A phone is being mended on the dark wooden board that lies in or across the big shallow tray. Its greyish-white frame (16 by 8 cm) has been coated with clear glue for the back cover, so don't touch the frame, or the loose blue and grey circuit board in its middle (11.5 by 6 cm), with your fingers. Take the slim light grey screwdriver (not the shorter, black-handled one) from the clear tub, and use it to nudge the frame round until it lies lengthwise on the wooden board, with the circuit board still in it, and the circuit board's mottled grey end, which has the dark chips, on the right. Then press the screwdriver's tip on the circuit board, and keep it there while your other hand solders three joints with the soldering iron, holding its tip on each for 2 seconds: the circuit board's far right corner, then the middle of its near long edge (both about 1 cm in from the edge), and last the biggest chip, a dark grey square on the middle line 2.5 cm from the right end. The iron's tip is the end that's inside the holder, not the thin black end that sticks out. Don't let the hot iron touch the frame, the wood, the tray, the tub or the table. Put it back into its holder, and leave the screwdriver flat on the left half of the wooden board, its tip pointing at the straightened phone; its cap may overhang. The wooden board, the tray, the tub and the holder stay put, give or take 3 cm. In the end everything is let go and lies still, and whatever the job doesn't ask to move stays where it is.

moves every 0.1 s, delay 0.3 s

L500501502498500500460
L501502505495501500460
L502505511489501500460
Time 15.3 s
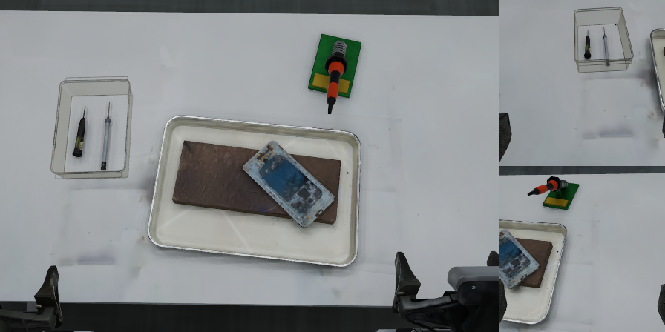C569 R563666282497554584600501503114 L420671280496553585600498506114

L503506516484502500460
L505506521482503500460
L506506523481503499474
L508508528480503499490
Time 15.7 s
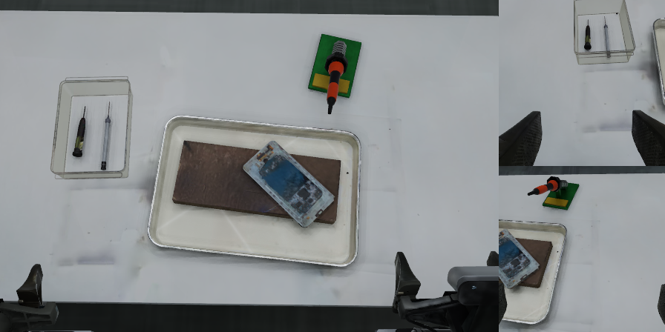C569 R563666282497554584600501503114 L420674282496561579600498507059

L509509532480503499500
L510511538482502500500
L509512541484501501500
L506510535489500501500
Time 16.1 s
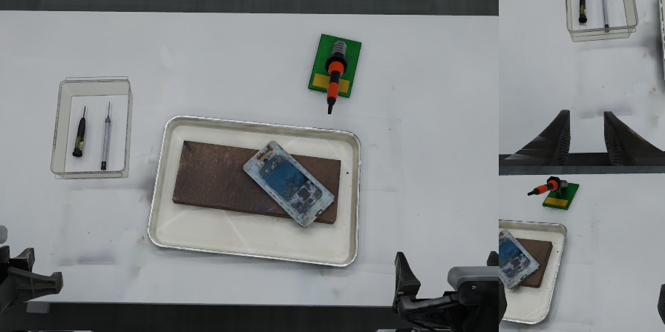C569 R563666282497554584600501503114 L422678289498579562600499504024

L507510536491500501500
L508512538493500501500
L508513540493500501500
L508513542496500500500
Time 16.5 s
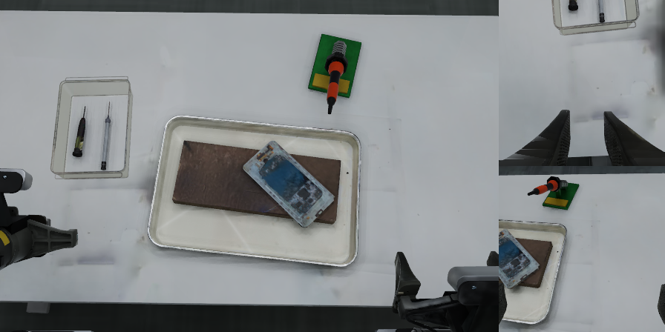C569 R563666282497554584600501503114 L424682300499589545600500502024

L509513543497500500500
L509514543
L510514543
L510514544501499500500
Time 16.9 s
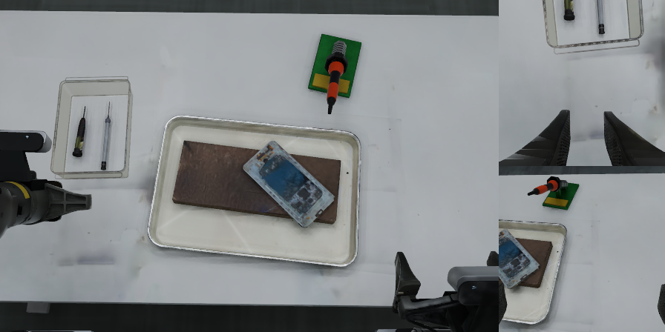C569 R563666282497554584600501503114 L426688312498593537600501502024

L510514543
L510514544503499500500
L510514544504499499500
L510514543505499499500
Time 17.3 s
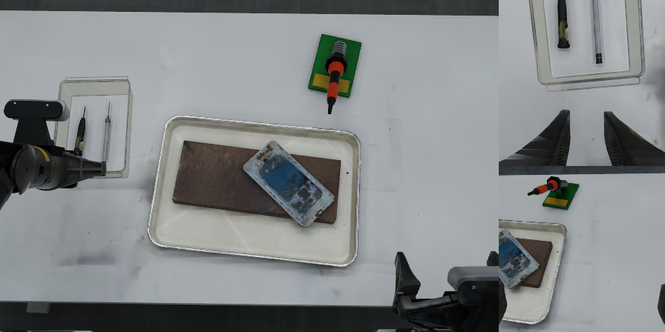C569 R563666282497554584600501503114 L428693326498594534600501503024

L509515540505499499500
L508516535505499499500
L507515530504500499500
L507510522503500499500
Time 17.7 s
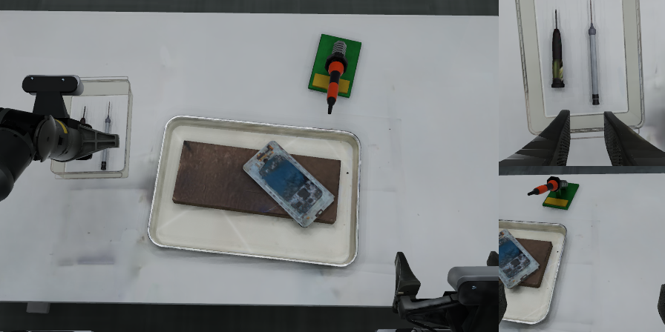C569 R563666282497554584600501503114 L430699339497593537600501505024

L506510515
L505511510
L504512508
L503511507
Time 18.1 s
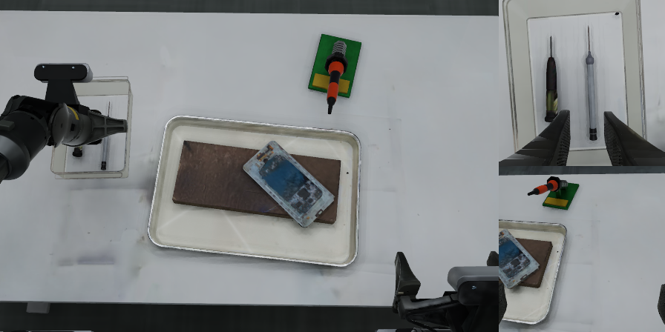C569 R563666282497554584600501503114 L432704347498592539600500505024

L503510506502500500500
L503508504
L503508502
L503510499
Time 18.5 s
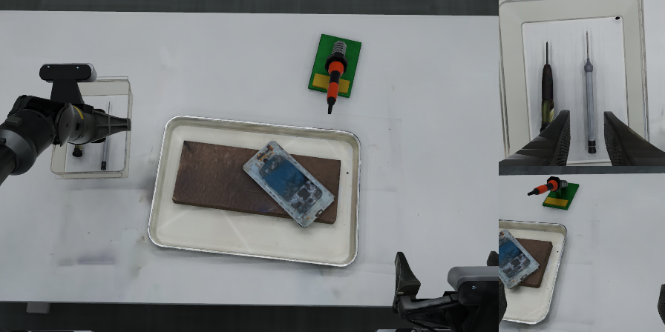C569 R563666282497554584600501503114 L432707349498592540600500506024

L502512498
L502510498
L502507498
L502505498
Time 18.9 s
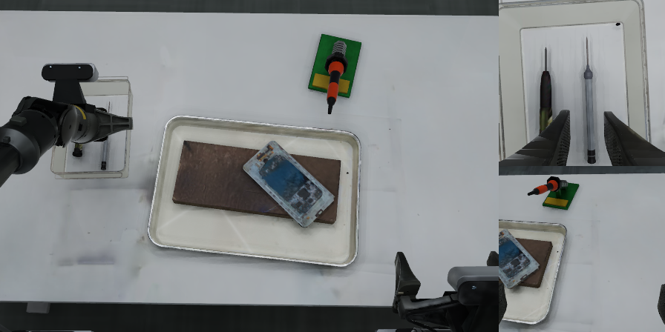C569 R563666282497554584600501503114 L432709350498591542600500506024

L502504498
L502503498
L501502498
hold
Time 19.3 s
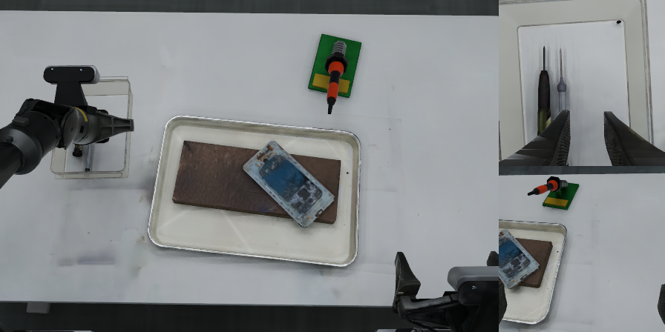C569 R563666282497554584600501503114 L432710350498591542600500506024

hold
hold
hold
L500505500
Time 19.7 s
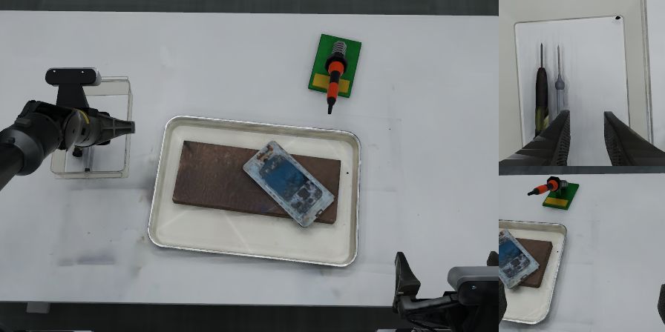C569 R563666282497554584600501503114 L433711350498591541600500506024

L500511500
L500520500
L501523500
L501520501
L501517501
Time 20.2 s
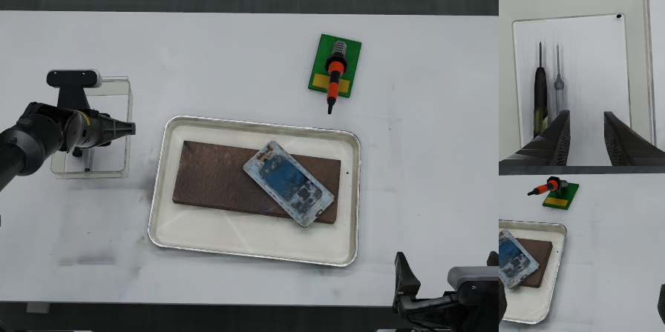C569 R563666282497554584600501503114 L433713350498591541600500506024

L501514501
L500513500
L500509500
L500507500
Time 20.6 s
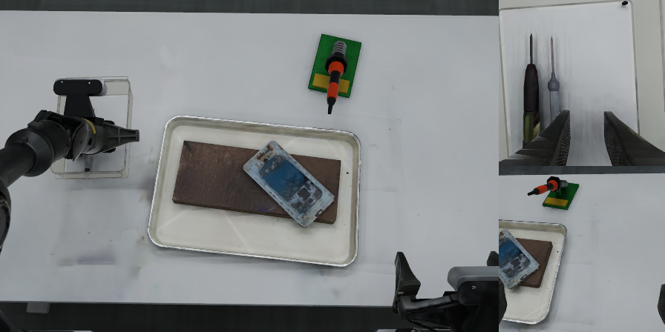C569 R563666282497554584600501503114 L433720350498591541600500506024

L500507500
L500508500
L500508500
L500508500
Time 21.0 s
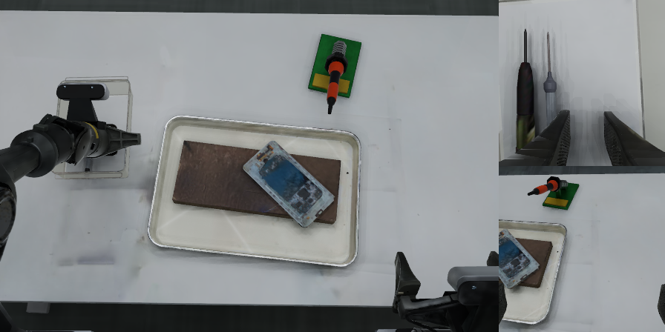C569 R563666282497554584600501503114 L433723350498591541600500506024

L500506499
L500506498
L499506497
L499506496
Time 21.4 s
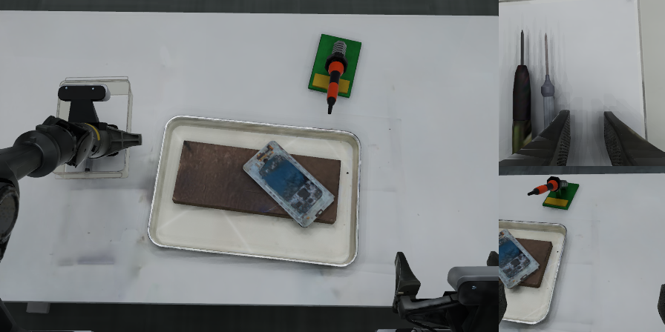C569 R563666282497554584600501503114 L433725351498590543600500506024

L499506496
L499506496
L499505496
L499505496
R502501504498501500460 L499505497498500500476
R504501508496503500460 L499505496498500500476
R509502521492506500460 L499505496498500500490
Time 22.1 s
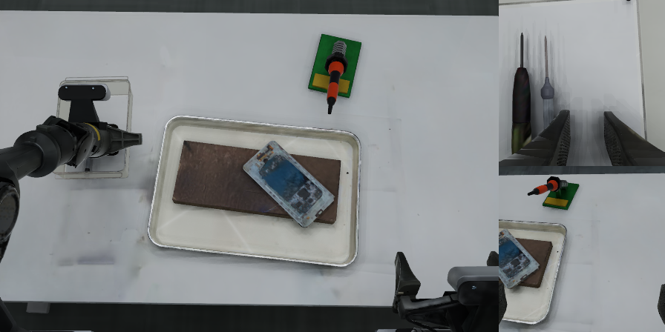C569 R563666282497554584600501503114 L433725351498590543600500506024

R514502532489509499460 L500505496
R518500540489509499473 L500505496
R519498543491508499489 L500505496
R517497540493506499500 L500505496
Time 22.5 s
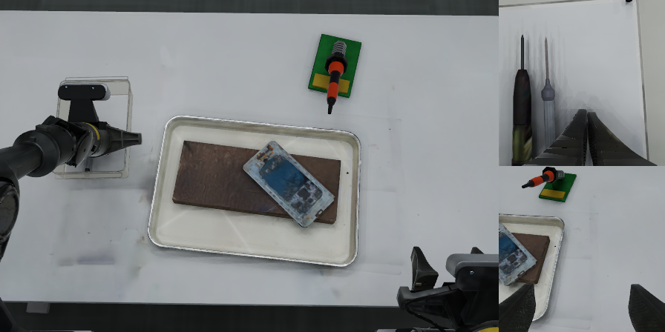C569 R564668285500560580600501500062 L433725351498590544600499505000

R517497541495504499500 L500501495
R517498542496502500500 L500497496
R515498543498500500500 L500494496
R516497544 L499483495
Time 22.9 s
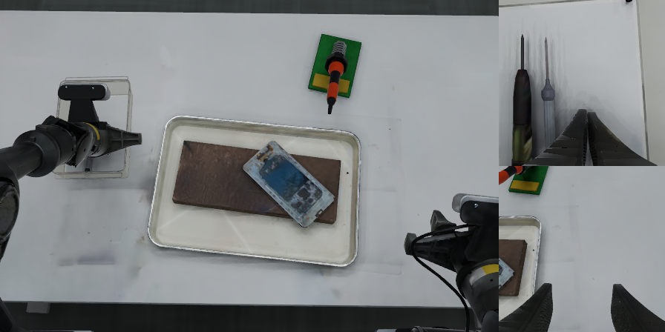C569 R570669297508571570599499489043 L433725351498590544600499505000

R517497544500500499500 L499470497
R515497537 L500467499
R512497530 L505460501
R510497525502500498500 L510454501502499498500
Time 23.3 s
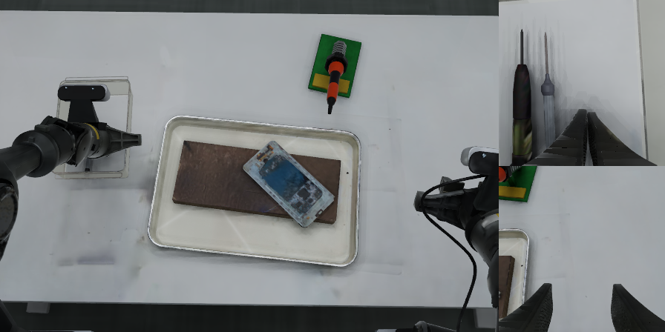C569 R574670310509575566599499488043 L433724349498591541600500505000

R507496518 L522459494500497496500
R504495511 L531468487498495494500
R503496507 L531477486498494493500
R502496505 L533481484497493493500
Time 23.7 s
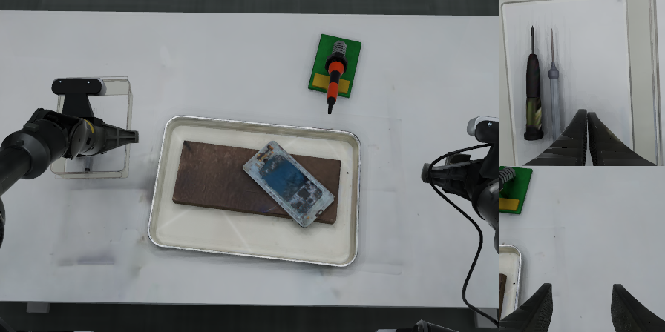C569 R578671319509575565599499488043 L434715347498592539600500505000

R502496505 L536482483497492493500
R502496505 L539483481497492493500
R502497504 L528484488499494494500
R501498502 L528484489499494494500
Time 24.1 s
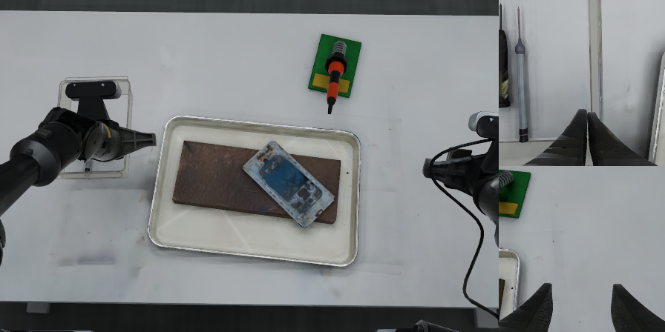C569 R578671320509575566599498488043 L444711341500594533599496510000

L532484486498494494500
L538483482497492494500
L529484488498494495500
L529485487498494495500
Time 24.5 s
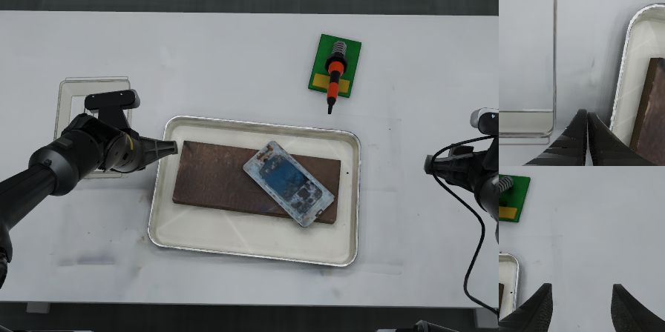C569 R579670321510574567599498488043 L453710334502596529599493515000

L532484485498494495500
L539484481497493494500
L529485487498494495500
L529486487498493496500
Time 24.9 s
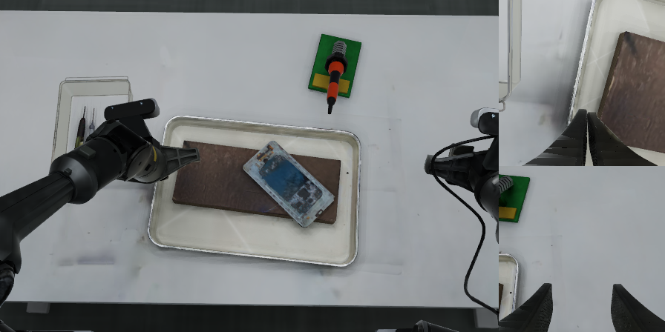C569 R579670321510574567599498488043 L463709329504597525597491521000

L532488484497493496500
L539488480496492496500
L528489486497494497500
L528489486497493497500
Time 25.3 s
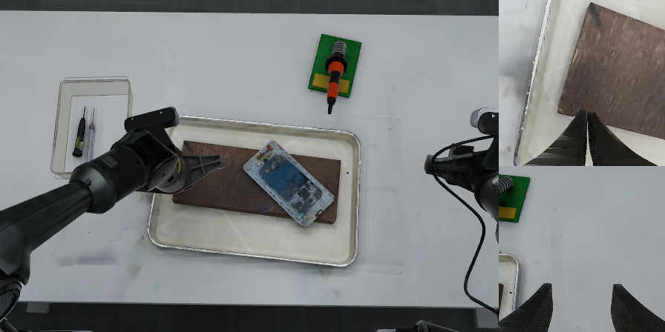C569 R579670321510574567599498488043 L473707323506597522596488527000

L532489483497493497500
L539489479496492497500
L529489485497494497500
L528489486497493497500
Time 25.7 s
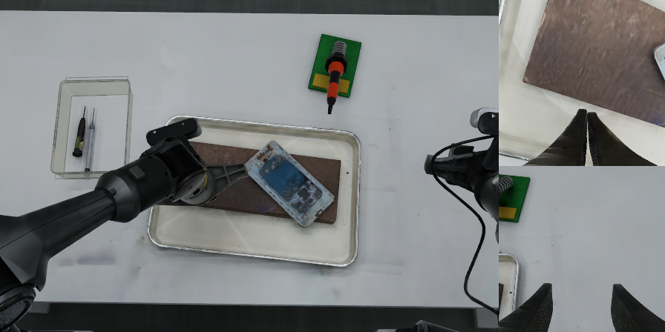C569 R579670321510574567599498488043 L482706318506598519594488533000

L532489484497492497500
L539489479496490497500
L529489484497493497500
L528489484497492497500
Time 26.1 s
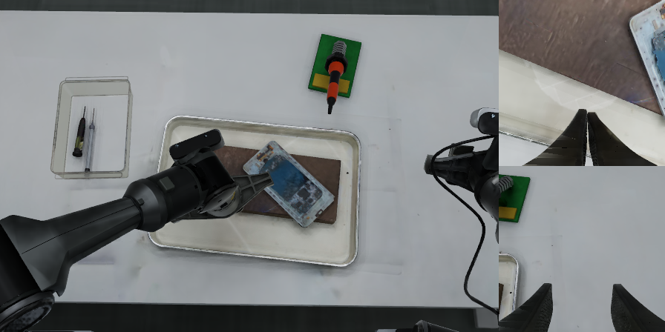C569 R579670321510574567599498488043 L492706312506599516591488539000

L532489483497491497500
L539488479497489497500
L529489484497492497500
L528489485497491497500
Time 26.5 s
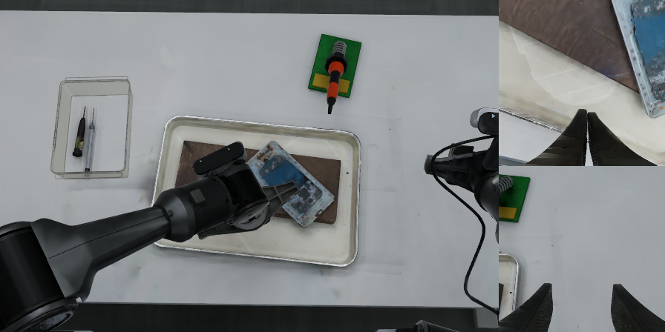C569 R579670321510574567599498488043 L502706306506599513588488546000

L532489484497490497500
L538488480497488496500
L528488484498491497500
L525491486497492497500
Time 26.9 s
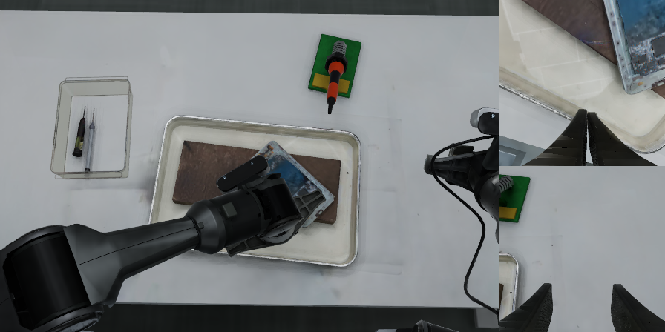C569 R579670321510574567599498488043 L512705301507599511583488554000

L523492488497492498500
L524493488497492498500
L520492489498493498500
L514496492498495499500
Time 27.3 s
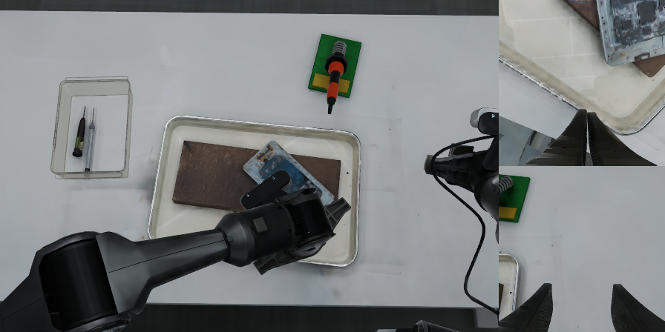C569 R579670321510574567599498488043 L521706296507599510578488562000

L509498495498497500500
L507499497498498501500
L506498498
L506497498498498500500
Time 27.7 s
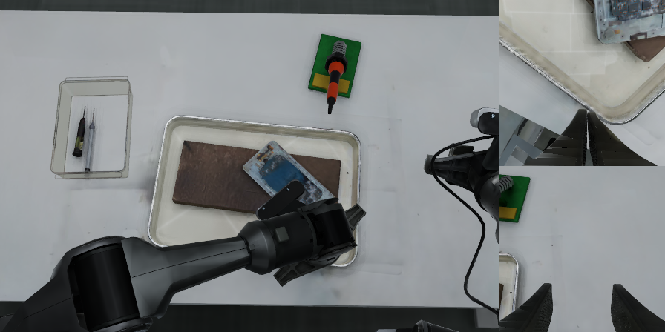C569 R579670321510574567599498488043 L527708293507599508574490567000

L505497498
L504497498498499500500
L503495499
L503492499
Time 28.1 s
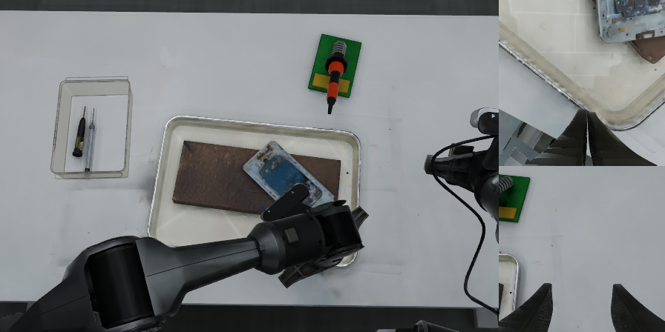C569 R579670321510574567599498488043 L528711293504600507573492567000

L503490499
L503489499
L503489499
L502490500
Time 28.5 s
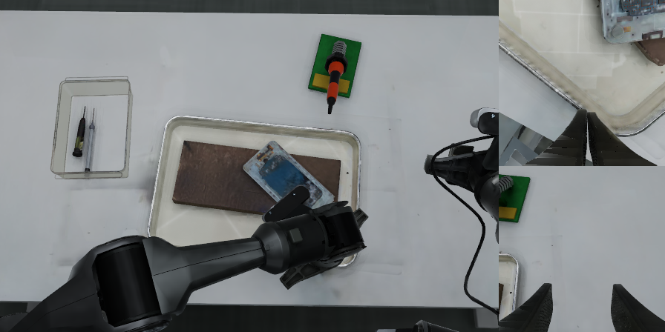C569 R579670321510574567599498488043 L528713292502600506573494568000

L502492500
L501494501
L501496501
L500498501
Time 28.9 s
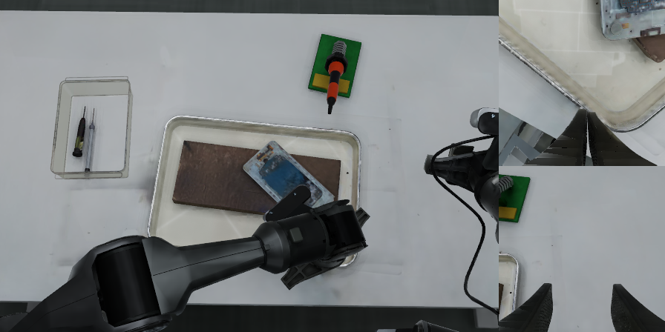C569 R579670321510574567599498488043 L529712292503600505573494568000

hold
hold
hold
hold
